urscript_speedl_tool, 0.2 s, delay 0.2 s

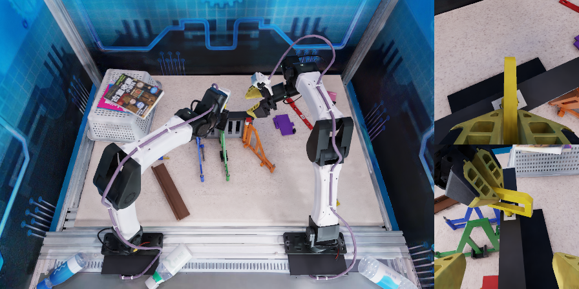R 105 752 587, -89 46 -7, -2 11 99, 67. L 0 774 562, 27 69 67, 92 2 -39, 9. Camera 970, -1 87 49, 100 1 0

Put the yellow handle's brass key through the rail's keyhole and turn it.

speedl(in_tool([0.000, 0.000, 0.000, 0.00, 0.00, 0.00]), a=5) # right
rq_move(69) # right
speedl(in_tool([-0.005, -0.015, -0.006, -0.46, -0.02, 0.45]), a=5) # left
rq_move(255) # left
